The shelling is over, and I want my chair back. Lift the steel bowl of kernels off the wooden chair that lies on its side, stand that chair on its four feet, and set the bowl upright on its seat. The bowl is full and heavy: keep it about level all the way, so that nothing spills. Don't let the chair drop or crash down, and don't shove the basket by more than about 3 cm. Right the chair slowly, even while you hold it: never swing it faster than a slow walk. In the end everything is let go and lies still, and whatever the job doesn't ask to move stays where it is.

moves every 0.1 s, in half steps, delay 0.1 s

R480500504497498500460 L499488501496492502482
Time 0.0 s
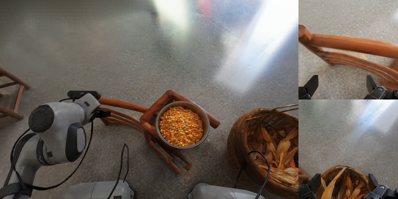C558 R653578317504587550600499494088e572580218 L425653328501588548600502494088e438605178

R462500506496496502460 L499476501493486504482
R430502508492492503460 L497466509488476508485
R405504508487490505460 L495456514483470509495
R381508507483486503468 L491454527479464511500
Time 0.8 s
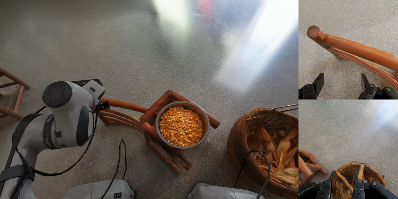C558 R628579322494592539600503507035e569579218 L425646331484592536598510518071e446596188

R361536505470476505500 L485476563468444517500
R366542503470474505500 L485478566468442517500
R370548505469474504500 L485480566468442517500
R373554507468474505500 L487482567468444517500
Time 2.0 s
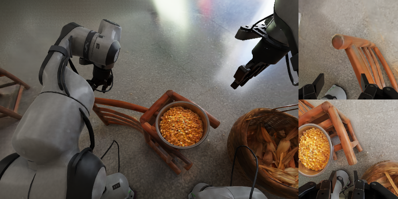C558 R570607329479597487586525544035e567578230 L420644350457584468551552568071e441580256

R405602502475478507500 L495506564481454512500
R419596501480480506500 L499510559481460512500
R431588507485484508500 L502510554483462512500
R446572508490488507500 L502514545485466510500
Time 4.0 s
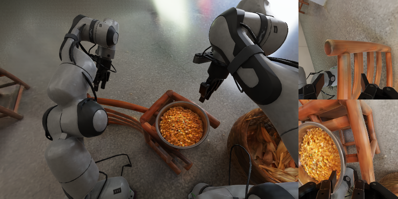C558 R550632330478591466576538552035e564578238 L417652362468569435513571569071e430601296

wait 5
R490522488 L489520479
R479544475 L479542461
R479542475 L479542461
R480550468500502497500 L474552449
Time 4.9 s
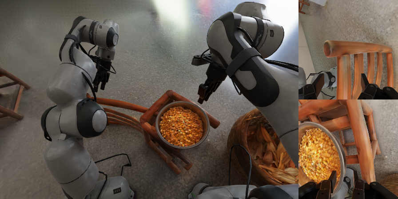C558 R548636329478591465576538553035e564578236 L415655360467568434513572568071e429599294

R482556467 L475560439
R483556468 L479562434504498496500
R486556468 L481560430504498496500
R488548472 L486552435504498496500
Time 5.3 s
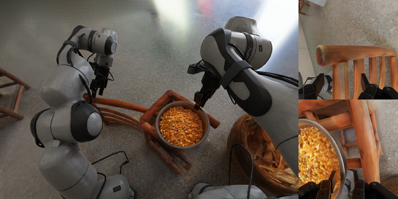C558 R545644325478591465575538553035e564578232 L411662355467568434513572568071e428595289

R489540476 L489546441506498497500
R492524482 L496532455506498497500
R495512487 L502522466506498497500
R497502492498504496464 L506516476504498496460
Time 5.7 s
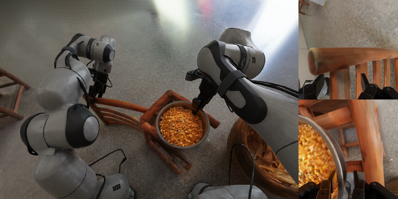C558 R544649323478591465576538553035e565578229 L409666350467567434513573567071e427592285

R497500494498504496464 L506516481505498494460
R497502494498504496467 L508516486505498494460
R498504496497504497476 L507516487505498494460
R500504497497502497485 L504512487504498496460
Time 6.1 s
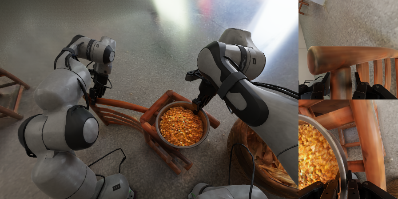C558 R544649323479592466577537552012e565578229 L409666348467568434513572568038e428591283

R504504496497500497488 L503514491504498496462
R504504496497498500488 L503512491500498497462
R504504496497498500488 L503512491499500499462
R504504496 L503512491
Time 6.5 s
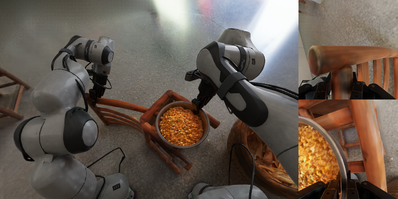C558 R544649323479592466577537551011e565578229 L409666348468570436513570570037e428589281

R504504496 L503512491
R504504496 L503512491
R504502496 L503512491
R506474497500498503490 L503512491
R507444496503498508490 L503512491
R508428497505498510490 L503512491
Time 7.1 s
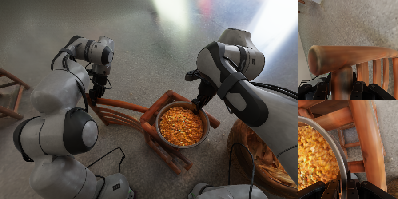C558 R544649323479592466577537551011e565578228 L409666348468571437513569571037e428589280

R521402501509498514490 L503512491
R528376505511498518490 L503512491
R529366507513498518490 L503512491
R539360511516498521490 L503512491
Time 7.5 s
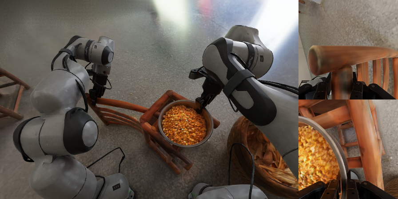C558 R548644323476591467577539551011e566578228 L409666348468571437513569571037e428589280

R546364513516496523490 L503512491
R544376511515496522490 L503512491
R550380514512498519490 L503512491
R549386515508498515490 L503512491
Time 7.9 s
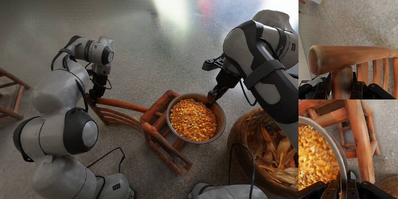C558 R557634324471592472574540554011e568578228 L409666348468571437513569571037e428589280

R543390518506498514490 L503512491
R528406517506496511490 L503512491
R520412519505496510490 L503512491
R515414516503496508490 L503512491
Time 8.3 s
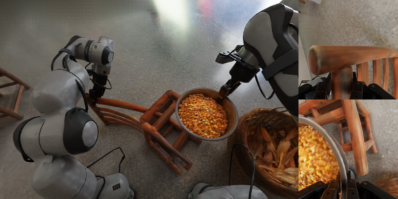C558 R564627325469591473574541554011e568578230 L409666348468571437513569571037e428589280

R513414515503496508490 L503512491
R515416514506498508490 L503512491
R512420511506498508490 L503512491
R510424510506498508490 L503512491
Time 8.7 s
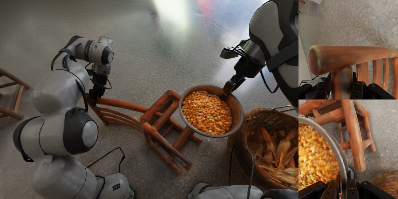C558 R567623327469591473574541554011e568578234 L409666348468571437513569571037e428589280

R507426507506496508490 L503512491
R507426507506496508490 L503512491
R506426505506496508490 L503512491
R503432506506498508490 L503512491
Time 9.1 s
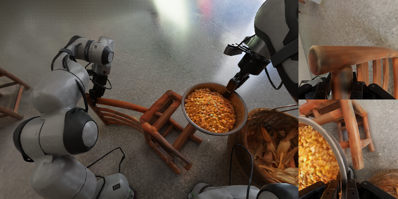C558 R569621327469591473574541554011e568578235 L409666348468571437513569571037e428589280

R499436504506498508490 L503512491
R494440503506496508490 L503512491
R493442502506496508490 L503512491
R492442500505496510490 L503512491
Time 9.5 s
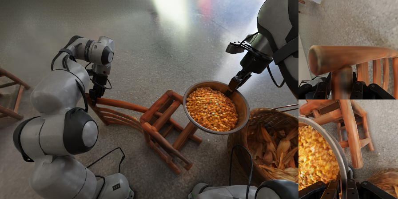C558 R570620328469591473574541554011e568578236 L409666348468571437513569571037e428589280

R492442500506498508490 L503512491
R493446502506498508490 L503512491
R496454504506500505490 L503512491
R499468507 L503512491
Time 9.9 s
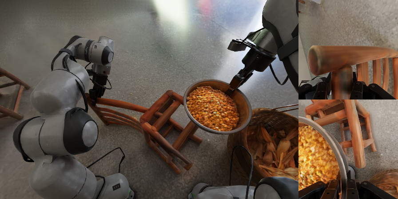C558 R569615327466590473571543555011e568578237 L409666348468571437513569571037e428589280

R499482507 L503512491
R499494507 L503512491
R499502504 L503512491
R500506503 L503512491
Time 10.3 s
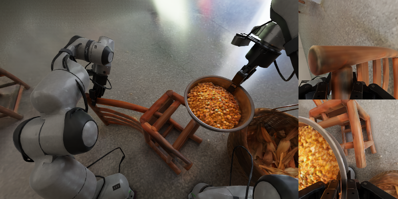C558 R569612328466590474571543556011e568578238 L409666348468571437513569571037e428589280

R500504500 L503512491
L503512491
L503512491
L503512491
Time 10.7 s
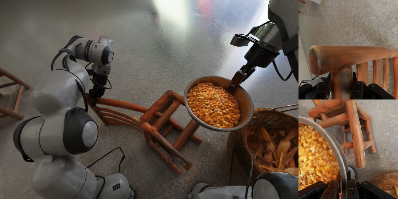C558 R569613328466590474571543555011e568578239 L409666348468571437513569571037e428589280

L503512491
L503512491
L503512491
L503512491
L508492500497502500490
L512474508499502504490
L518456516500504506490
L521436525502506510490
L527416533503508511490
R499504499 L530396541505510515490
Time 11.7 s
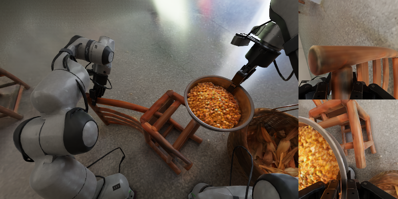C558 R569612328466590474571543556012e568578238 L411665349467571438514569571037e429589280

R499504499 L522400535503508514490
R499504499 L514412526502506513490
L502428515499502510490
L495436509496500510490
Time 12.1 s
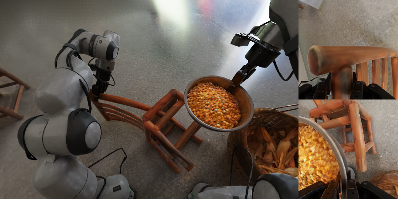C558 R569613328466590474571543555012e568578238 L414661353463572442515567573037e431589281

L493440507496500510490
L493440507496500510490
L493440504496500510490
L490442502497498509490
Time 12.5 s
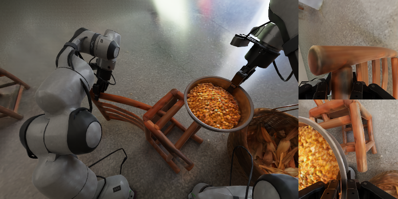C558 R569613328466590474571543555012e568578238 L415660354462572442515567573037e431590282

L487448496497496506490
L484456493499496504490
L486470492
R502502504 L490484493
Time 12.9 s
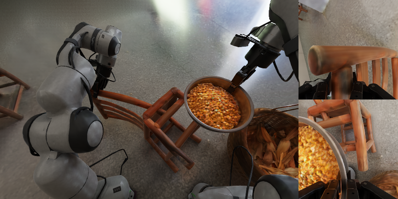C558 R569613328466590474571543555012e568578238 L414653354460570441512568572037e432590283

L494498495
L497504494
L498506496
L501504496
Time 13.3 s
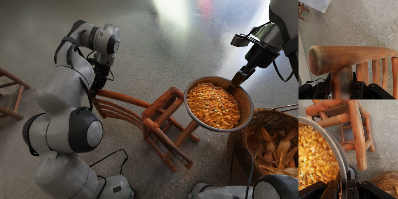C558 R569613328466590474571543555012e568578238 L413652354460570441511568572037e431590283

L501504496
L501504496
L501504496
L501504496
L503504497
L503502497
L504502498
L504502498
L504502498
L512470511504504504490
L522438523507508510490
L530398539512514517490
L537364551515518522490
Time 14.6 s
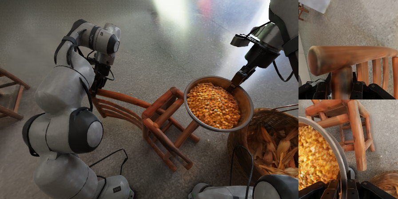C558 R569613328466590474571543555012e568578238 L415649356458571443513567573037e433590282

L535342557519520526490
L530334561521520528490
L522336564524520527490
L518342569525520526490
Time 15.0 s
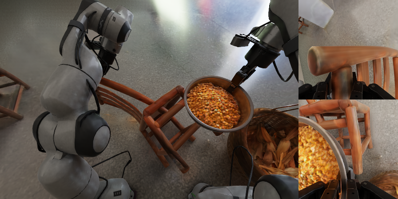C558 R569613328466590474572543555012e568578238 L422626362442569457515560578037e439590282

L515350574528524523490
L514358582531528523490
L510374586532532522490
L507384589533534520490
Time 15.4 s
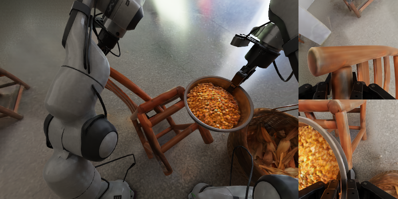C558 R569613328466590474572543555012e568578238 L426604369430567476521552583037e444590281

L502398592535540519490
L496402592537544518490
L490408589539546517490
L485412581540548518490
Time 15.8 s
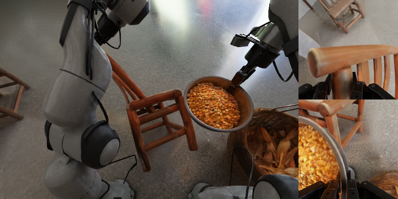C558 R569613328466590474572543555012e568578238 L428592378425566499535541584037e446587276

L477422572542548517490
L474432566540550513490
L472444556539550511490
L469452551537552507490
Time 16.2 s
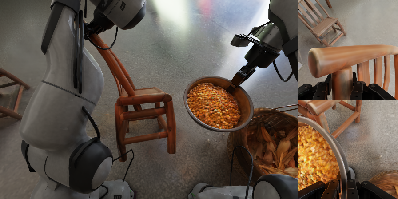C558 R569613328466590474572543555012e568578238 L427583386426562527554530579038e444581262

L468460544537552504490
L467462541537552502490
L466464537537552499490
L467464535535552497490
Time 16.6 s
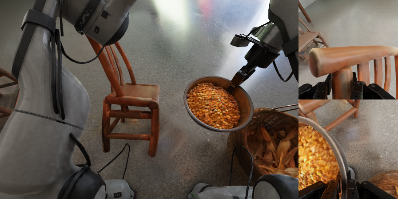C558 R569613328466590474572543555012e568578238 L424581389435558548570522568038e443578246

L469464534535554494490
L469462534537554493490
L469464534538554489490
L467468532536554485490
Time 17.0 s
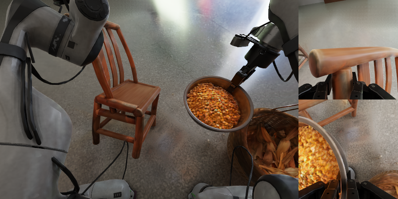C558 R569613328466590474572543555012e568578238 L417580392453553571587513547038e440578231

L463480531535554478490
L462490533534552475490
L451502529534546469490
L444514527533540465490
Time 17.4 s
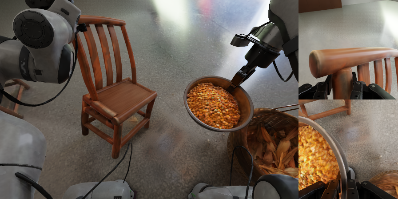C558 R569613328466590474572543555012e568578238 L408580391478547586597504523037e432580223

L456518527529530466490
L454526520523520467490
L459534514520514467490
L458542510517510467490
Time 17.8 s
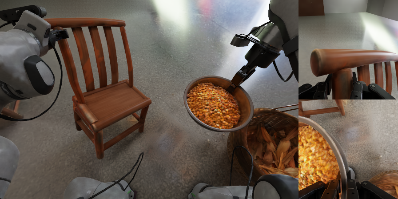C558 R569613328466590474572543555012e568578238 L397581389494540592599495509037e420582218

L477540516514506470490
L479546508512504470490
L479552502510502471490
L474560495510500471490
